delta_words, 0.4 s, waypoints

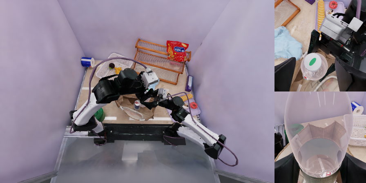R 75 644 281, -95 -11 31, 31 1 95, 58. L 87 513 274, 84 43 34, 36 3 -93, 65. Camera 967, 4 89 45, 100 -5 0

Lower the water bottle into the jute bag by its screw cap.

R tipaway 0 close 11 L down 11 away 3 tipnear 1 ccw 1 tipleft 2 close 1
